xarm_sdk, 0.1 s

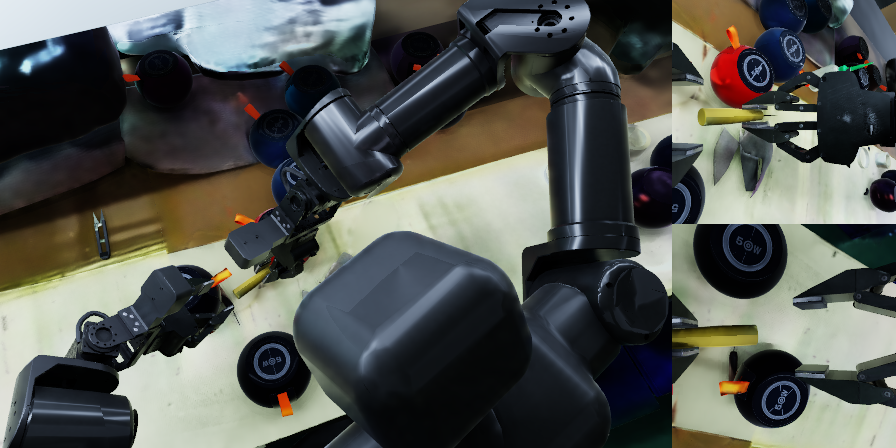R 378 -28 190, 16 41 -90, 98 0 18, 14. L 374 70 222, 11 -79 -61, -98 0 -18, 44. Camera 5 133 1020, 38 -32 -87, -64 -77 0
right.set_servo_cartesian([377.6, -27.8, 189.8, 168.8, -24.0, 94.6])
right.set_gripper_position(113)
left.set_servo_cartesian([373.7, 69.7, 221.9, -163.8, -50.8, -102.7])
left.set_gripper_position(348)

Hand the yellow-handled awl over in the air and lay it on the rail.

right.set_gripper_position(0)
left.set_servo_cartesian([374.8, 62.1, 215.1, -164.1, -50.8, -102.3])
left.set_gripper_position(344)
